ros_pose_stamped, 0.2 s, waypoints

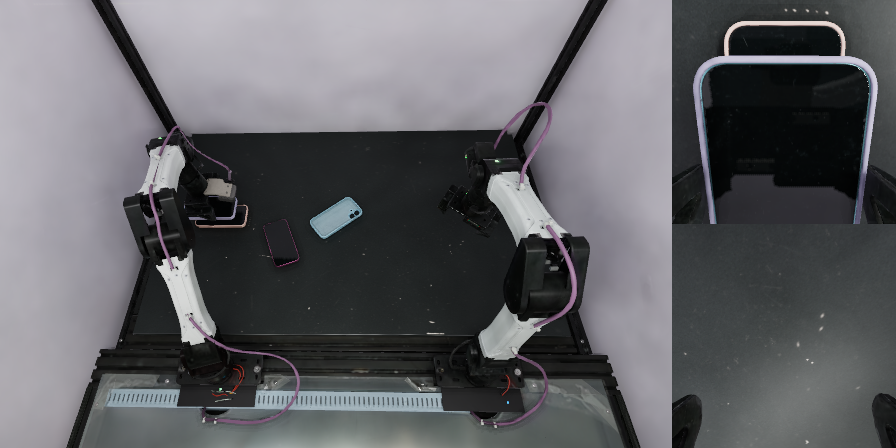R 346 -296 125, 16 1 -99, -57 -81 -10, 93. L 435 384 64, 0 -18 -98, -100 1 0, 75. Camera -156 -1 940, 52 3 -86, 1 -100 -3
right_pose: {position: {x: 0.3462, y: -0.2957, z: 0.1249}, orientation: {x: -0.949, y: 0.304, z: -0.078, w: 0.028}}
right_gripper: {position: 0.0932}
left_pose: {position: {x: 0.4355, y: 0.3843, z: 0.0645}, orientation: {x: 0.702, y: -0.707, z: 0.064, w: 0.061}}
left_gripper: {position: 0.0752}

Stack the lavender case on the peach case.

right_pose: {position: {x: 0.3461, y: -0.2954, z: 0.1251}, orientation: {x: -0.949, y: 0.304, z: -0.078, w: 0.028}}
left_pose: {position: {x: 0.4355, y: 0.3714, z: 0.0518}, orientation: {x: 0.702, y: -0.707, z: 0.062, w: 0.061}}
left_gripper: {position: 0.0343}
